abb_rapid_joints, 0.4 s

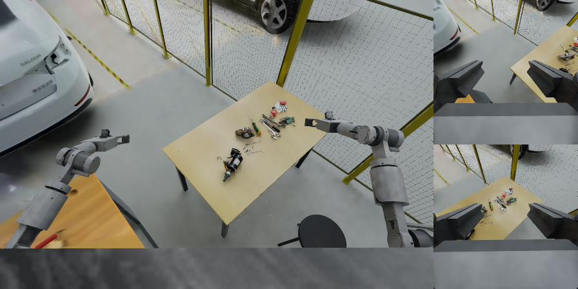R joints 107 -84 -64 -81 12 52 -8, 746 -470 528, 75 -3 -66, -3 -100 2, 74. L joints 78 97 -97 -81 11 44 -18, 695 458 471, 73 -2 -68, -1 -100 3, 74. Torso joints 411. Base. Camera 108 -1 1258, 57 0 -82, 0 -100 0
T_ROB_R: MoveAbsJ [106.9,-83.8,-63.6,-80.9,11.7,51.8,-8.2], vmax, fine, tool0;
T_ROB_R: g_MoveTo 74.2;
T_ROB_L: MoveAbsJ [77.5,96.9,-97.0,-80.8,10.9,44.5,-17.5], vmax, fine, tool0;
T_ROB_L: g_MoveTo 74.1;
Set_torso [411.0];
Set_base [0.0,0.0,0.0];

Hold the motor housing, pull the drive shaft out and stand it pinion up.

Set_base [18.2,-8.9,0.7];
